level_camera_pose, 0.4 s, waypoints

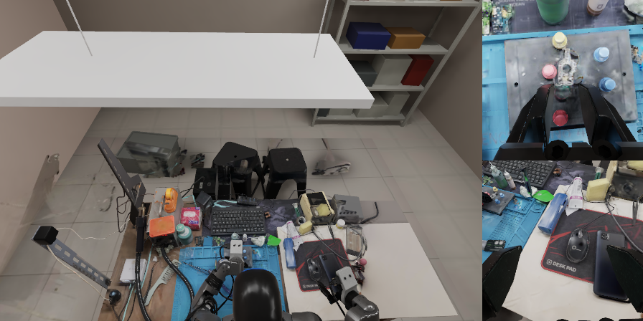R 322 910 271, -35 58 74, 92 5 40, 82. L -8 1074 399, 2 86 52, 100 0 -3, 23. Camera 1098, 1 73 68, 100 -1 0
R581728318465558574592505540082 L498768350502586552600500497023

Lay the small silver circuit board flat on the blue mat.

R581727318465558574592505540082 L499769350502585552600500497023
